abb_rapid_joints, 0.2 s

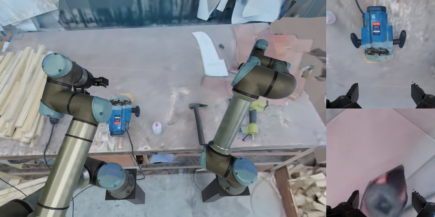R joints 60 -46 74 -118 -91 28, 707 -556 27, 0 0 -100, 84 55 -1, 87. L joints 73 -127 112 -103 -83 -14, 366 366 422, 47 -1 -88, 1 100 0, 88. Camera -188 49 1080, 53 1 -85, -3 -100 -3
T_ROB_R: MoveAbsJ [60.3,-46.3,73.9,-117.9,-90.8,27.9], vmax, fine, tool0;
T_ROB_R: g_MoveTo 87.4;
T_ROB_L: MoveAbsJ [72.9,-127.4,112.2,-102.7,-83.1,-13.8], vmax, fine, tool0;
T_ROB_L: g_MoveTo 87.6;

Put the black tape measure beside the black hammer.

T_ROB_R: MoveAbsJ [60.3,-46.1,74.1,-118.3,-90.8,27.9], vmax, fine, tool0;
T_ROB_R: g_MoveTo 83.5;
